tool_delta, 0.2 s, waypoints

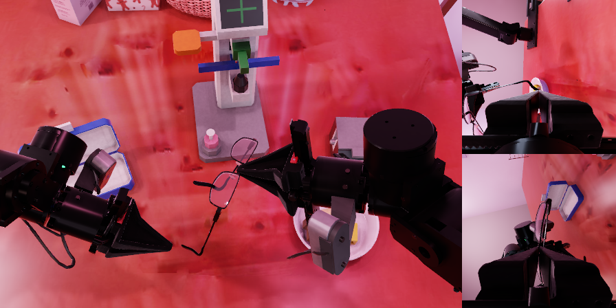R 19 480 243, -91 30 30, 22 93 -28, 2. L -90 571 176, 89 40 -22, -42 91 -5, 0. Camera 711, 0 88 48, 100 0 0

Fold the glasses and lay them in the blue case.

R500500500500500500498 L494502521500500501500
